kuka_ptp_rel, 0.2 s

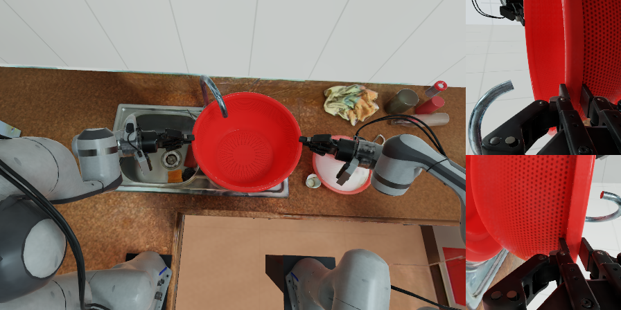R joints 74 -58 -97 -148 31 143 -35, 469 -241 216, 30 93 -23, 5 22 97, 19. L joints 5 5 7 -146 -85 102 58, 457 154 217, 22 -94 -25, -7 24 -97, 18. Camera 154 2 950, 32 0 -95, 4 -100 1

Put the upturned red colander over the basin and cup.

R: PTP_REL {A1 -1.61, A2 2.30, A3 1.11, A4 -0.06, A5 0.07, A6 -3.17, A7 3.73}
R: GRIP(0.3)
L: PTP_REL {A1 -0.02, A2 -1.11, A3 -0.01, A4 -0.74, A5 1.02, A6 -0.75, A7 -3.92}
L: GRIP(0.2)
